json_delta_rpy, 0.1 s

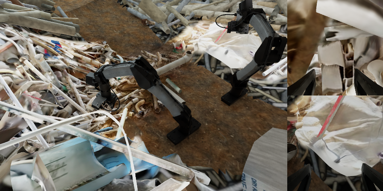R 228 -408 306, 49 -50 -72, -71 -71 0, 75. L 402 460 25, 1 0 -100, 93 38 1, 59. Camera -353 774 859, 57 -44 -69, -61 -79 0

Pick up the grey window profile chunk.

{"right": {"grip": 0.78}, "left": {"position": {"x": -0.5, "y": -0.6, "z": -0.6}, "rotation": {"roll": -0.1, "pitch": 0.1, "yaw": 0.0}, "grip": 0.59}}
